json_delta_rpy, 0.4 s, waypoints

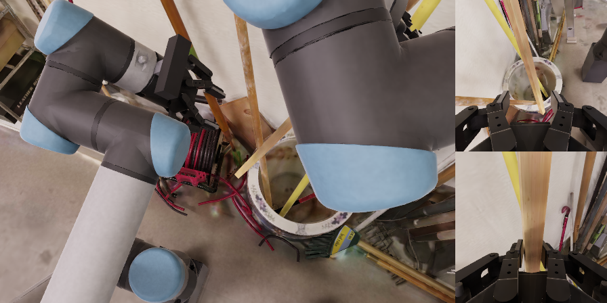R 391 11 1003, 67 -40 -63, -60 -79 -13, 21. L 315 226 768, 24 -65 -72, -97 -16 -17, 55. Camera 30 89 1305, 36 14 -92, 36 -93 0

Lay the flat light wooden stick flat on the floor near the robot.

{"right": {"position": {"x": 12.5, "y": -3.3, "z": -42.6}, "rotation": {"roll": 9.4, "pitch": 10.4, "yaw": -17.8}, "grip": 0.00}, "left": {"position": {"x": 0.0, "y": 0.0, "z": 0.1}}}
